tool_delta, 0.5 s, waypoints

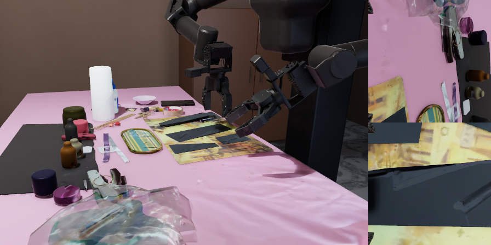R 117 350 1176, 1 100 0, -49 0 87, 108. L 120 295 860, -81 59 -8, -11 -1 99, 108. Camera 407, 0 30 95, 100 0 0

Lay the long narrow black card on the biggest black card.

R508654482500500498501
